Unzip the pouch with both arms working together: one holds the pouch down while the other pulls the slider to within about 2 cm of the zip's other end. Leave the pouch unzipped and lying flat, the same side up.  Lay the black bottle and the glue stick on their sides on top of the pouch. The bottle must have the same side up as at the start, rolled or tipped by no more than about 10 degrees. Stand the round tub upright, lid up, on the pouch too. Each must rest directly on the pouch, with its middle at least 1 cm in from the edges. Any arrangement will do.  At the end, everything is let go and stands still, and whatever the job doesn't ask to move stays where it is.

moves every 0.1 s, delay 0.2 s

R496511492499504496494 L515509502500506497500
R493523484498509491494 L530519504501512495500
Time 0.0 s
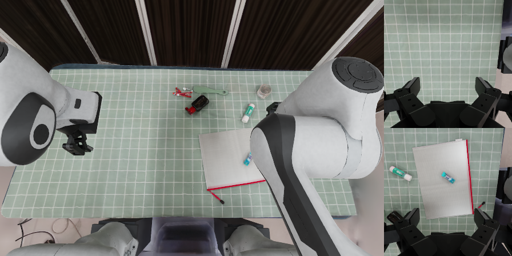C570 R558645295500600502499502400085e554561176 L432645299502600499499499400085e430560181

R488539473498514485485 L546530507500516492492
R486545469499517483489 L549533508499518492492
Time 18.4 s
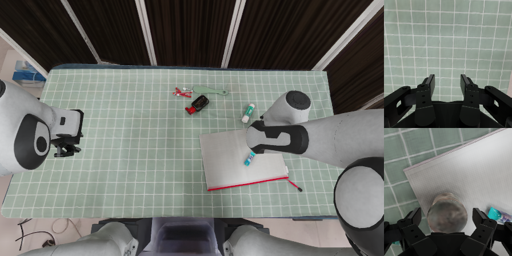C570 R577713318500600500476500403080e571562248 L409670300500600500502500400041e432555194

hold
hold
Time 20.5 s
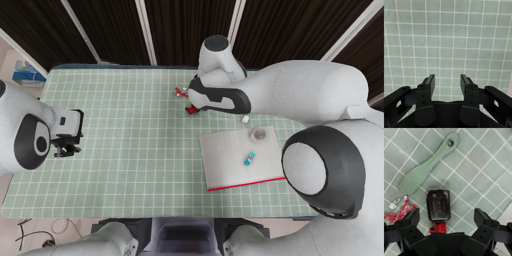C570 R518702358500600500565500424085e560575268 L409670300500600500502500400041e432555194

R503499498
R502498499
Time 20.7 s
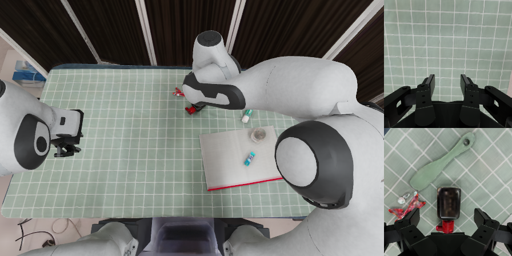C570 R515702361501600499568499427085e559577271 L409670300500600500502500400041e432555194

R500498499
R500498499
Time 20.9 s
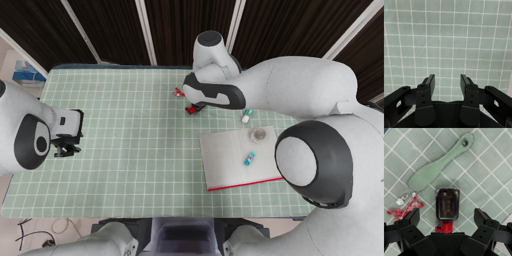C570 R516702361501600499568499427085e559577271 L409670300500600500502500400041e432555194

hold
hold
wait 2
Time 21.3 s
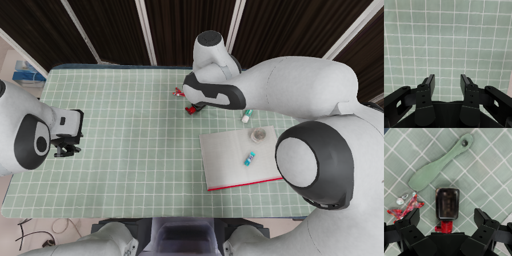C570 R516702361501600499568499427085e559577270 L409670300500600500502500400041e432555194

hold
hold
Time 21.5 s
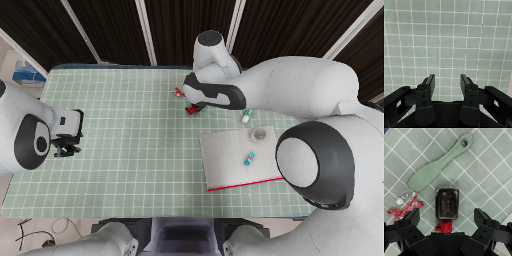C570 R516702361501600499568499427085e559577270 L409670300500600500502500400041e432555194

hold
R498512497500500500491
R495523495500500500491
R495533496501500500492
R497534500
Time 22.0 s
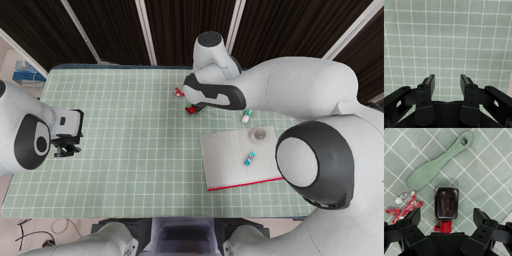C570 R515705359500600499568499427075e559578272 L409670300500600500502500400041e432555194

R501526502
R500520503
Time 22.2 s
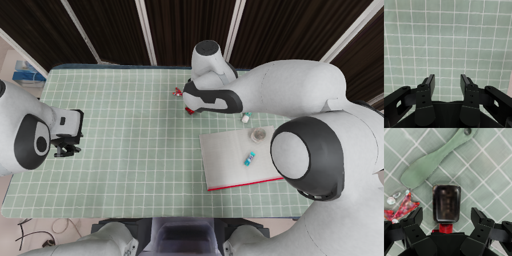C570 R514711358500600499569499427075e559580274 L409670300500600500502500400041e432555194

R499510503501500500460
R499505502500500500460
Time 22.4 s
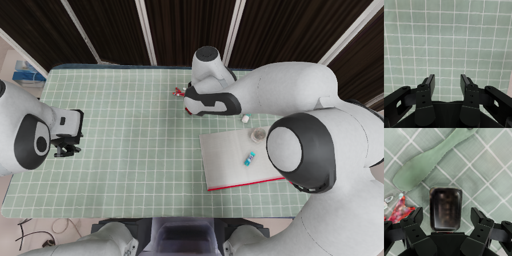C570 R515716358500600499568499427074e558583276 L409670300500600500502500400041e432555194

R500501502500500500460
R500501502500500500460
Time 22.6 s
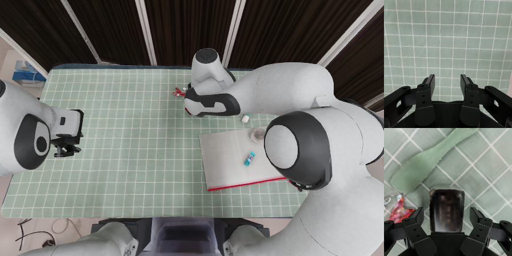C570 R514718358500600499569500427061e558584277 L409670300500600500502500400041e432555194

R500501501500500500460
R500502501500500500460
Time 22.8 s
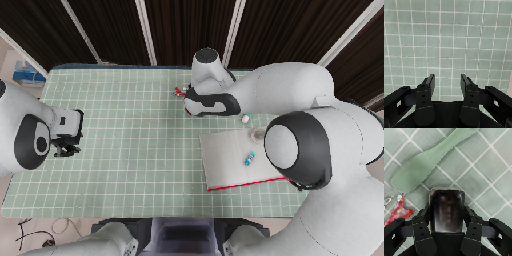C570 R514718359500600500568500427050e558584277 L409670300500600500502500400041e432555194

R500492501500500500460
R500482501500500500460
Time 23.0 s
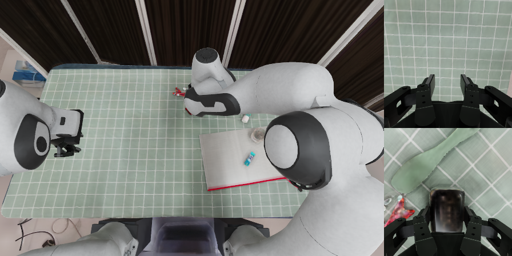C570 R514718359500600499568500427049e558584277 L409670300500600500502500400041e432555194

R500473500
R500471498
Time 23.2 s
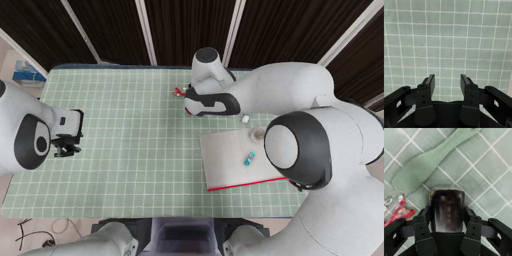C570 R514716359500600500568500427049e558583276 L409670300500600500502500400041e432555194

R500485497
R500496498
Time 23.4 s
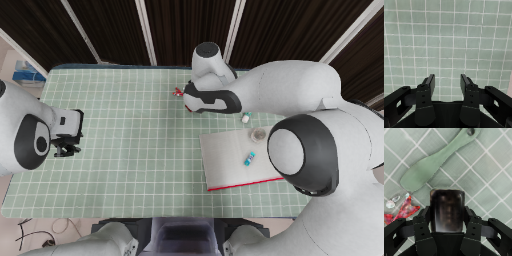C570 R514711359500600500568500427049e558581274 L409670300500600500502500400041e432555194

hold
hold
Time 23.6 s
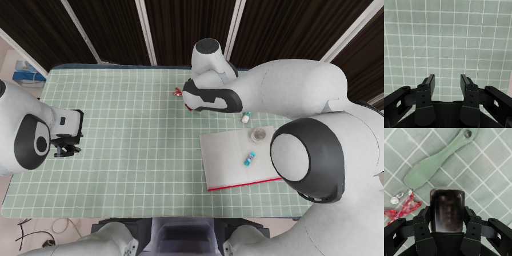C570 R514708359500600499568499427049e558579273 L409670300500600500502500400041e432555194

hold
hold
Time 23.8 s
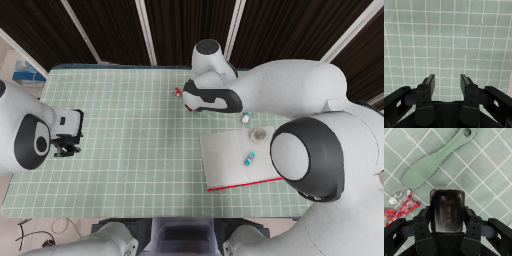C570 R514709359500600499568499427049e558579273 L409670300500600500502500400041e432555194

hold
hold
hold
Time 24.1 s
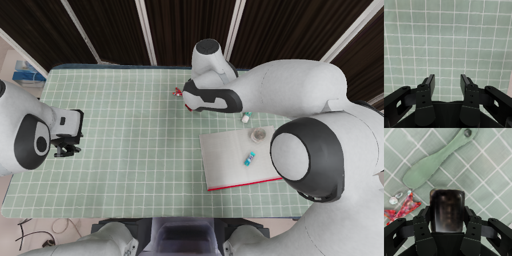C570 R514708359500600499568500427049e558579273 L409670300500600500502500400041e432555194

hold
R508500487
R516499475
R526499457
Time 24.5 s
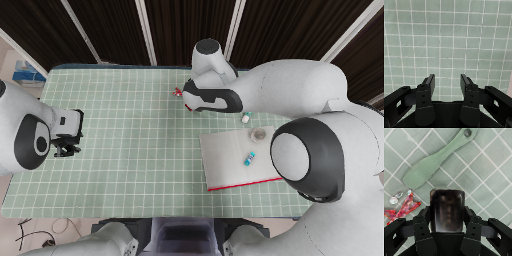C570 R515708358500600499569500427049e559578272 L409670300500600500502500400041e432555194

R530498450
R532498444
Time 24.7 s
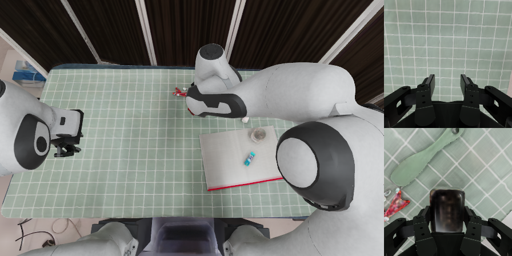C570 R520708350500600499569499427049e560573267 L409670300500600500502500400041e432555194

R532497445
R531498447
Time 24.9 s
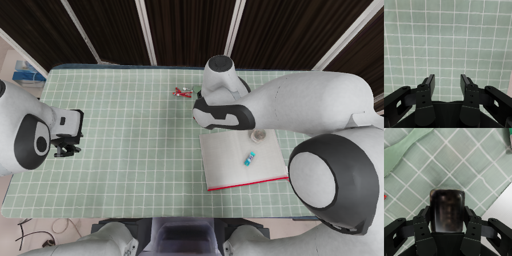C570 R525708341500600499569499427049e561569261 L409670300500600500502500400041e432555194

R531498448
R527505454
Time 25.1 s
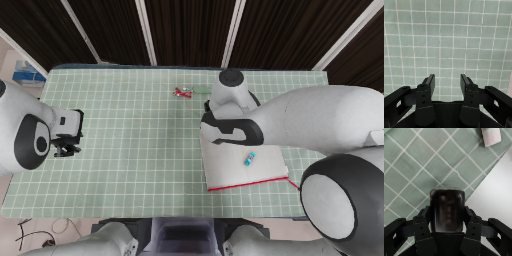C570 R533707326500600499569499427049e561562251 L409670300500600500502500400041e432555194

R523511460
R512519477
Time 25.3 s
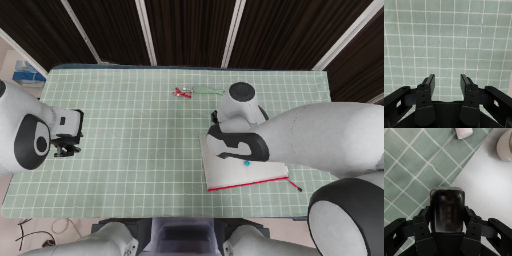C570 R540708316501600499568499427049e560559245 L409670300500600500502500400041e432555194

R507522491
R501517502
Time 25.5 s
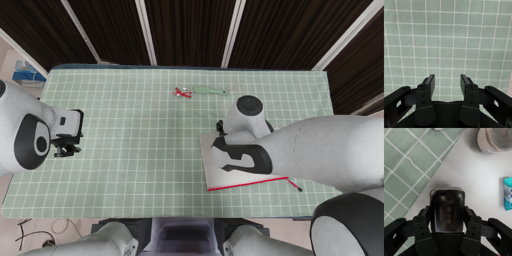C570 R542711309500600499569499427049e560559244 L409670300500600500502500400041e432555194

R499510502
R499502503501500499526
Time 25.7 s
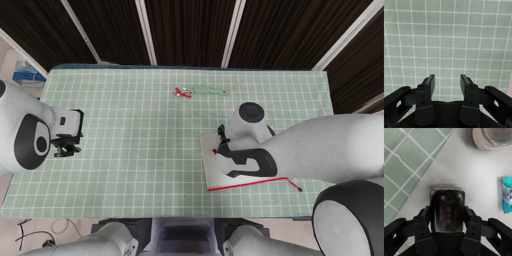C570 R543716309499600499569500427049e562560247 L409670300500600500502500400041e432555194

R500501502501501499526
R500501501500501500526
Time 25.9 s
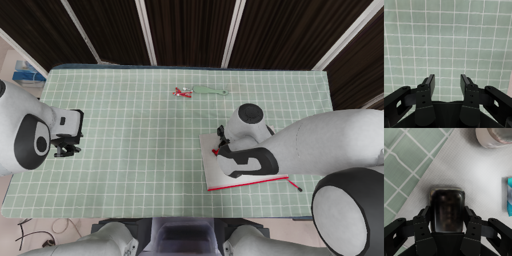C570 R543716309500600499569500427049e563561249 L409670300500600500502500400041e432555194

R500501501500500500519
R500501501500500500509
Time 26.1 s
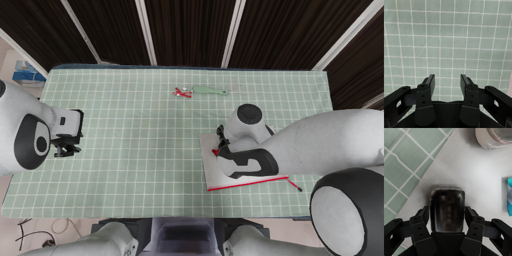C570 R543716309500600500568500427065e562561249 L409670300500600500502500400041e432555194

hold
hold
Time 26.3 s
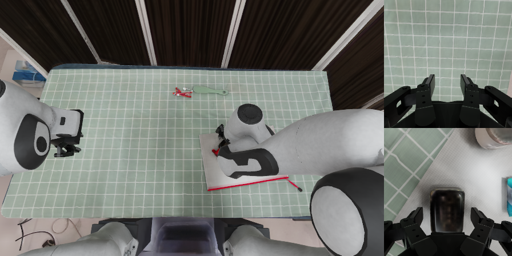C570 R543716309500600500568500427075e562561249 L409670300500600500502500400041e432555194

hold
hold
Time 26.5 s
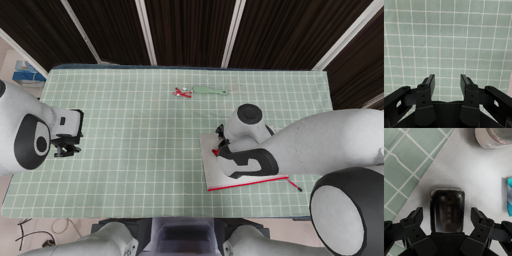C570 R543717309500600500568500427075e562561249 L409670300500600500502500400041e432555194

hold
R500489500
R500479500
R505463505499498500500
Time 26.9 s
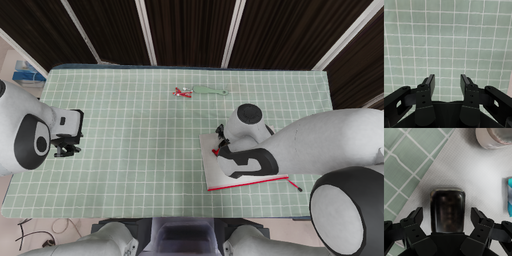C570 R543716310500600500568500427075e562560247 L409670300500600500502500400041e432555194

R510456511499496500500
R521469529499493500494
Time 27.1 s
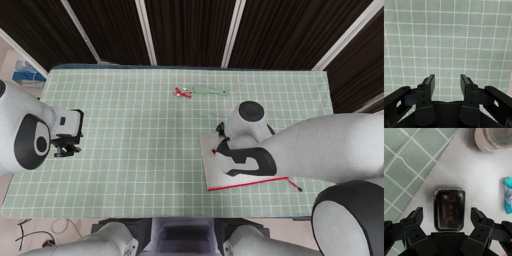C570 R543709311500600500569500427075e559558241 L409670300500600500502500400041e432555194

R529486541499491500494
R535503549499490501490
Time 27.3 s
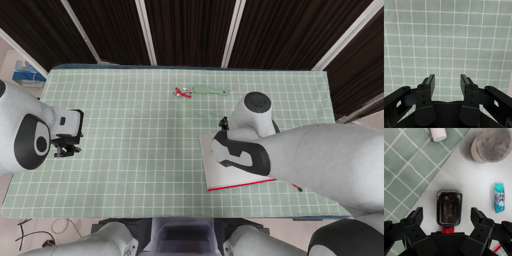C570 R547700316501600501572500431073e557556237 L409670300500600500502500400041e432555194

R536505551499489501495
R532500549499489500491
